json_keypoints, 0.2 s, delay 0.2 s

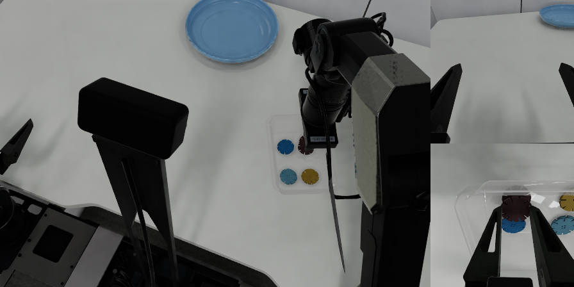R 318 -144 31, 0 1 -100, -92 -40 0, 29. L 123 325 116, 100 -3 -3, -3 -100 -6, 97. Camera -92 -132 690, 45 18 -87, 37 -93 0
{"right": {"points": [317.9, -146.0, 151.2, 339.8, -134.7, 31.3, 295.2, -153.9, 31.2]}, "left": {"points": [3.1, 328.9, 119.6, 121.0, 266.7, 112.2, 125.0, 383.4, 119.4]}}

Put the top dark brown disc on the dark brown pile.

{"right": {"points": [317.6, -146.0, 141.5, 338.8, -136.0, 21.4, 295.3, -154.7, 21.5]}}
